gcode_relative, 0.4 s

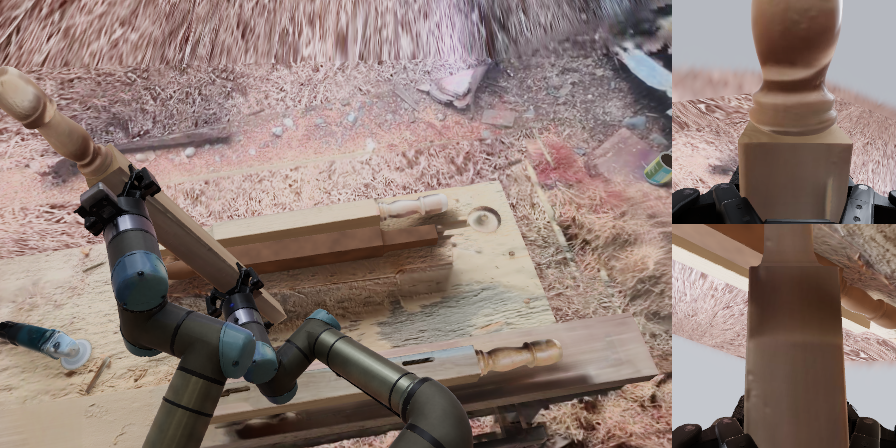R 677 218 316, 91 24 -35, -34 90 -27, 68. L 690 338 701, 92 27 -28, 35 -90 27, 68. Camera 0 -1 1483, 55 -4 -83, -16 -99 -5

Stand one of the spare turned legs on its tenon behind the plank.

T1 G91 G1 X4.8 Y64.8 Z-13.6 A11.4 B-1.2 C-3.0 S27.9
T2 G91 G1 X-3.7 Y-13.2 Z-1.0 A11.3 B-1.4 C-3.5 S27.6
